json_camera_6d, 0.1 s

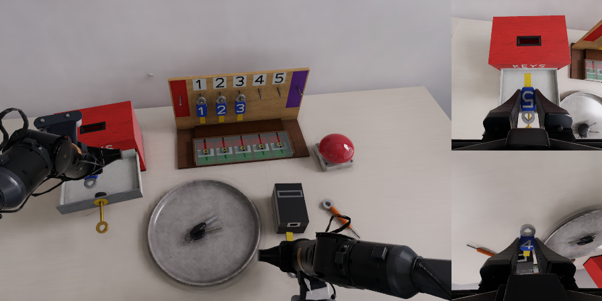R 136 218 634, -6 30 95, -100 -7 -4, 27. L -292 33 662, -13 15 98, 97 -21 16, 27. Camera 698, 0 -61 -79
{"right": {"position": [0.136, 0.218, 0.634], "rotation": [-0.052, 0.950, -0.308, -0.997, -0.067, -0.039], "gripper": 0.027}, "left": {"position": [-0.292, 0.033, 0.662], "rotation": [-0.229, -0.966, 0.118, 0.965, -0.209, 0.157], "gripper": 0.027}}

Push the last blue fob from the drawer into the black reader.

{"right": {"position": [0.086, 0.210, 0.635], "rotation": [-0.367, 0.841, -0.397, -0.904, -0.423, -0.062], "gripper": 0.000}, "left": {"position": [-0.291, 0.034, 0.660], "rotation": [-0.224, -0.967, 0.124, 0.967, -0.204, 0.152], "gripper": 0.000}}
